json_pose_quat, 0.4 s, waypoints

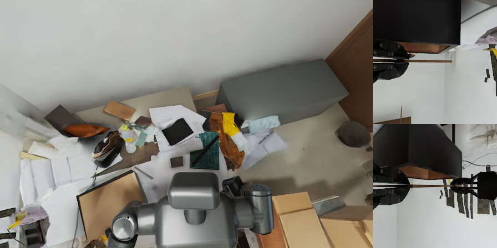R 48 276 204, 14 99 0, -1 0 100, 6. L -65 470 202, 82 58 0, -1 1 100, 6. Camera 28 21 1394, 41 -2 -91, -6 -100 -1
{"right": {"position": [0.048, 0.276, 0.204], "rotation": [0.052, 0.048, 0.705, 0.706], "gripper": 0.006}, "left": {"position": [-0.065, 0.470, 0.202], "rotation": [0.328, 0.322, 0.629, 0.627], "gripper": 0.006}}

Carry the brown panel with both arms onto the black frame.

{"right": {"position": [0.042, 0.288, 0.203], "rotation": [0.045, 0.043, 0.706, 0.706], "gripper": 0.000}, "left": {"position": [-0.078, 0.482, 0.200], "rotation": [0.315, 0.317, 0.633, 0.632], "gripper": 0.000}}
